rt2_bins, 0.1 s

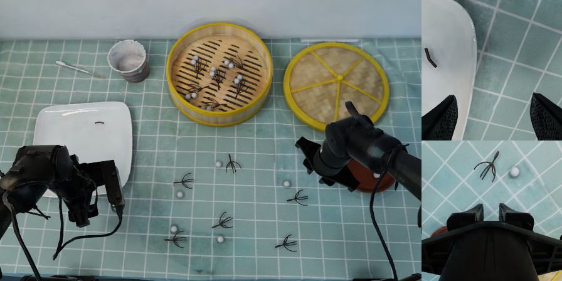R 254 -207 50, 1 0 -100, 69 72 1, 24. L 191 280 70, 0 0 -100, -96 -29 0, 60. Camera -1 0 855, 38 3 -92, 1 -100 -3

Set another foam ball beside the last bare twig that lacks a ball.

0 131 109 127 128 128 130 197 128 128 128 128 128 128 101
